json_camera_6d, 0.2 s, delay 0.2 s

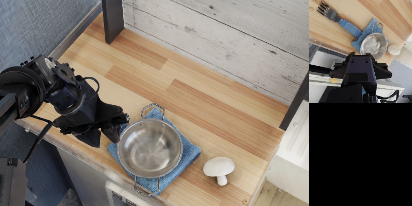R -70 45 603, 35 49 80, 94 -18 -30, 28. Camera 616, 0 -52 -86
{"arm": {"position": [-0.070, 0.045, 0.603], "rotation": [0.003, -0.850, 0.527, 0.936, -0.183, -0.300], "gripper": 0.028}}

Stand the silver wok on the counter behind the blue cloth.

{"arm": {"position": [-0.067, 0.047, 0.611], "rotation": [0.004, -0.858, 0.514, 0.934, -0.180, -0.308], "gripper": 0.027}}
